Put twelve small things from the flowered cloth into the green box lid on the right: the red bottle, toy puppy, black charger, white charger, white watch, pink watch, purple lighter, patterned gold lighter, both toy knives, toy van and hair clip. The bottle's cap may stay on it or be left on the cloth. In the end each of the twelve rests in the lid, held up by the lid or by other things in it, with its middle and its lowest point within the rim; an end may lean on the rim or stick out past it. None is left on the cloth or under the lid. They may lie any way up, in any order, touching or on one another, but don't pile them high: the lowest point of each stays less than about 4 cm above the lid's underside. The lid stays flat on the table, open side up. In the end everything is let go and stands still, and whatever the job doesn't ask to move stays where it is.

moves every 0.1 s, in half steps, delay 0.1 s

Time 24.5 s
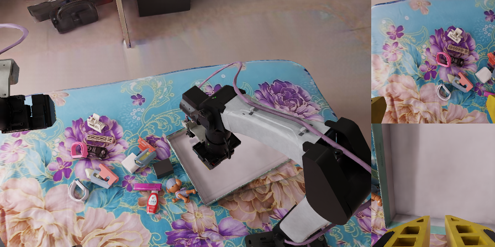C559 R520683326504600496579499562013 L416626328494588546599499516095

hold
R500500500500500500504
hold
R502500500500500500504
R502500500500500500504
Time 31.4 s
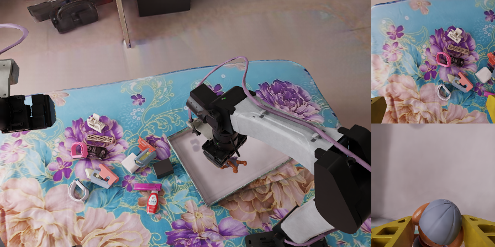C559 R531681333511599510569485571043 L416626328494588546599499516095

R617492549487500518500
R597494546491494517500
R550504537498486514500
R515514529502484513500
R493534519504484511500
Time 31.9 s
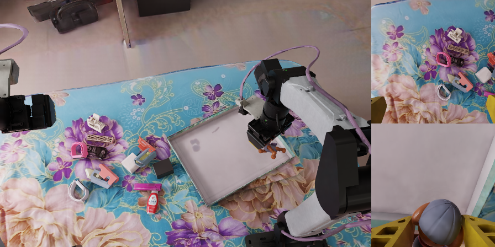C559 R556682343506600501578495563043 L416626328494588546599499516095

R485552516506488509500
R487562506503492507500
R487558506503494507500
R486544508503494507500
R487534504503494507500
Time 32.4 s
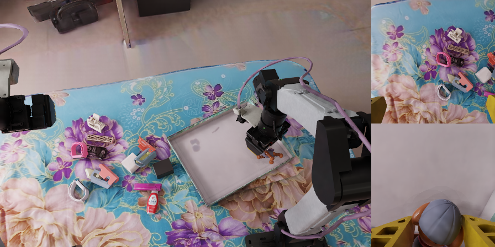C559 R556692343505600499575497566043 L416626328494588546599499516095

R487520504503496507500
R487510504503496507500
R487502506503496507500
R487502502503496507500
R488502500501496506500
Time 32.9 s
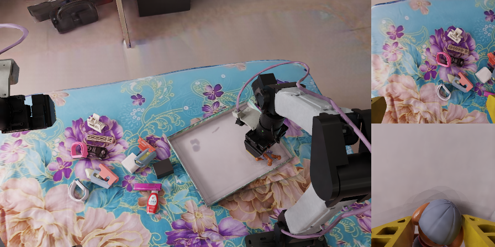C559 R556696343504600500575497566043 L416626328494588546599499516095

R488502500501496506500
R490500500501496504500
R494500501
R496500499
hold
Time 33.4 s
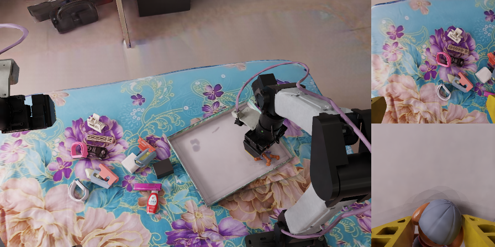C559 R555696343502600500575498567043 L416626328494588546599499516095

hold
hold
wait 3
R500496500500500500514
R500496500500500500509
R501474496
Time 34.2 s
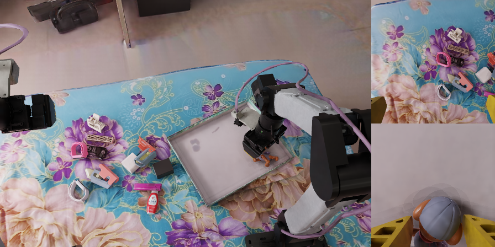C559 R555696343502600500574499567050 L416626328494588546599499516095

R501450492496500499500
R472430489498490500500
R443418492500478500500
R392436479500450500500
R362456467498430500500
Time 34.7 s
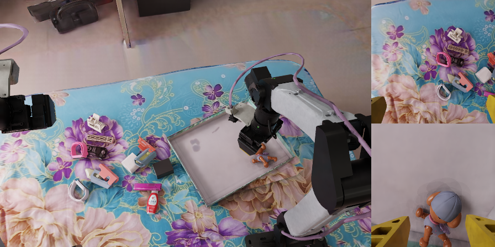C559 R548688343502600501567498574052 L416626328494588546599499516095

R343476460496410497511
R338488461496400497511
R339500467496396497507
R339504469497394495500
R352502474496406497500
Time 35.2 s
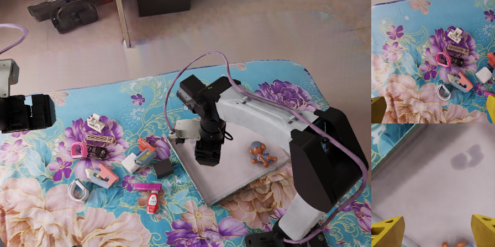C559 R514684336500600502509498600062 L416626328494588546599499516095

R366500476498418498500
R406502481497442495500
R435502486497460495500
R471504493495478493500
R492504497497490493500
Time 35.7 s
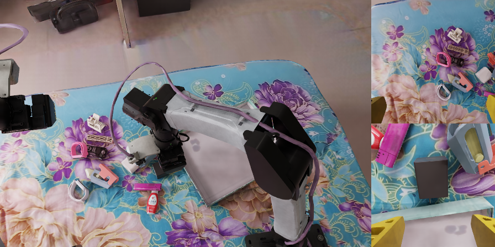C559 R490683332498600503463497593062 L416626328494588546599499516095

R502504498497496493500
R504504499497498495500
R504504501
R502504500
R502504502
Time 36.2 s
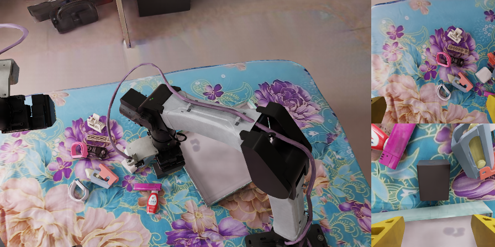C559 R489684332499600502460498592062 L416626328494588546599499516095

hold
hold
hold
hold
R491518503502502502500
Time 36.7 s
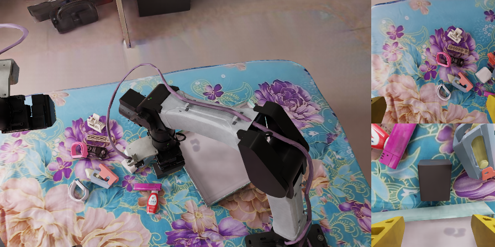C559 R489684332501600501460499592062 L416626328494588546599499516095

R483538503503502505500
R483558503503502505500
R490574500
R496570497
R496560497
R496546497502502502500
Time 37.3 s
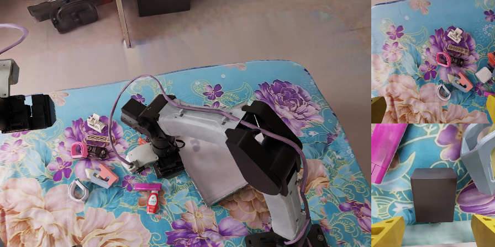C559 R489694332501600501460500592062 L416626328494588546599499516095

R498540498
R499528496
R501520494
R499512496
R499512496
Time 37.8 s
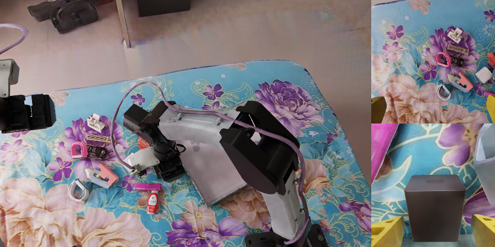C559 R489698332500600501460499592062 L416626328494588546599499516095

R501512496
R501508496
R500504498
hold
hold
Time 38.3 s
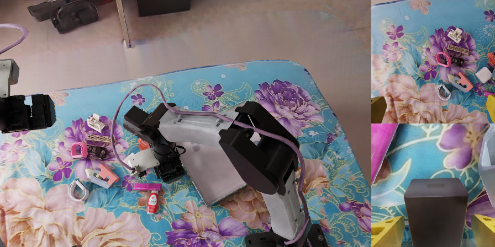C559 R489700331500600502460498592062 L416626328494588546599499516095

hold
hold
R500500500498500498492
R500500500498500498492
R500500500498500498484
R500496500500498500484
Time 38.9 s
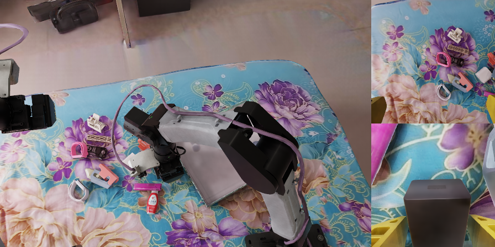C559 R489700331500600501461499592053 L416626328494588546599499516095

R498494502500500500484
R498494502500500500484
R502470498498500498484
R507450495498500498492
R514422499498498498492
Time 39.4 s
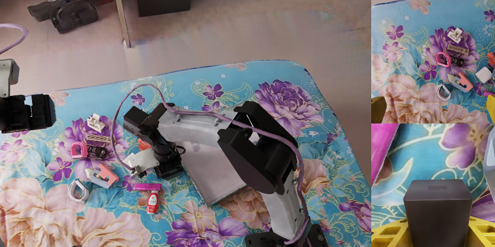C559 R489699331502600501461500592040 L416626328494588546599499516095

R523400498500498500492
R563402509502492502490
R600414520503488507490
R630446525503484505490
R637476520500482500490
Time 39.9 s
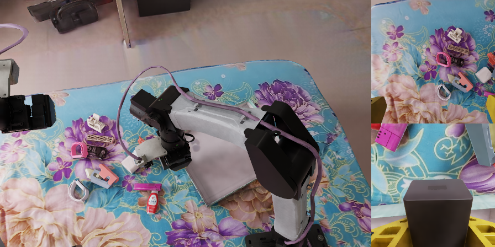C559 R498685333501600501460499591040 L416626328494588546599499516095

R587502513502480502490
R542516514505482505490
R508536512509486508490
R496552511509490508490
R496554509509494508490
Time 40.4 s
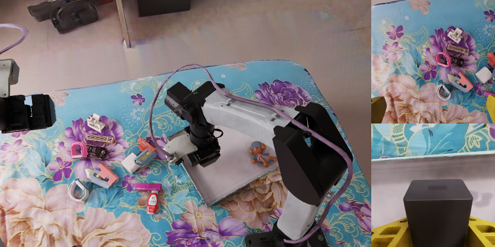C559 R513688335502600500454501589040 L416626328494588546599499516095

R496554509507496505490
R497548506504498503490
R500544500500498500490
R500528500
R500516500
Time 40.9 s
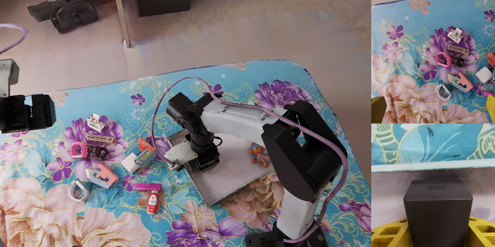C559 R513697335501600500453500588040 L416626328494588546599499516095

R500508500
R502508500
R502508498
R502508498
R502506498
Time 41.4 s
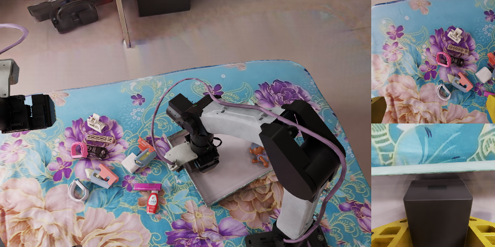C559 R513698335501600501453500588040 L416626328494588546599499516094

hold
hold
hold
hold
R502498500500500500514
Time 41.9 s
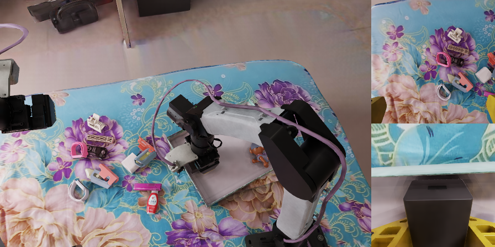C559 R513699335501600501453500588040 L416626328494588546599499516094

R502498498500500500509
R505476495500500500505
R507454493498500498500
R501426494
R492400501500498500500
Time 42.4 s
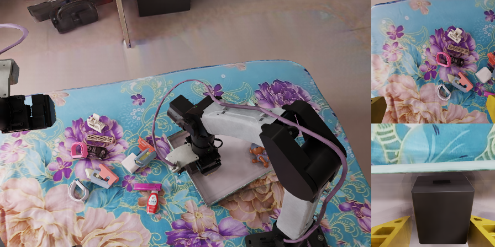C559 R514697334502600499452501588048 L416626328494588546599499516094

R450404507502486502500
R418422506502474500500
R380456503498456498512
R362492502495446495512
R374510502495448491507
